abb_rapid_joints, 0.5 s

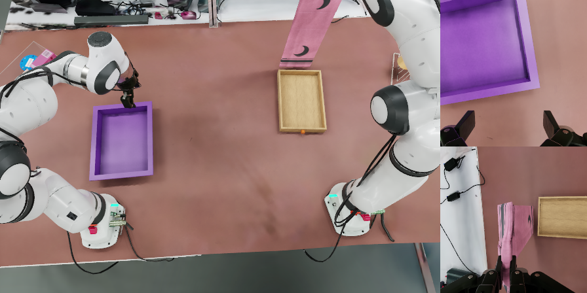R joints 24 15 -16 -63 1 91 103, 654 -394 552, 24 -3 -97, -97 5 -24, 12. L joints -41 -10 16 -139 2 130 -107, 428 343 232, 0 0 -100, 99 -14 0, 85. Camera -152 11 1258, 32 0 -95, -5 -100 -1
T_ROB_R: MoveAbsJ [24.1,14.9,-15.9,-63.3,1.4,91.1,102.9], vmax, fine, tool0;
T_ROB_R: g_MoveTo 12.0;
T_ROB_L: MoveAbsJ [-41.1,-10.1,16.1,-139.3,1.9,129.5,-106.9], vmax, fine, tool0;
T_ROB_L: g_MoveTo 84.8;

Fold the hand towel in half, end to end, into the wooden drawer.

T_ROB_R: MoveAbsJ [23.7,14.1,-16.2,-65.0,1.9,92.3,102.9], vmax, fine, tool0;
T_ROB_R: g_MoveTo 0.0;
T_ROB_L: g_MoveTo 84.7;
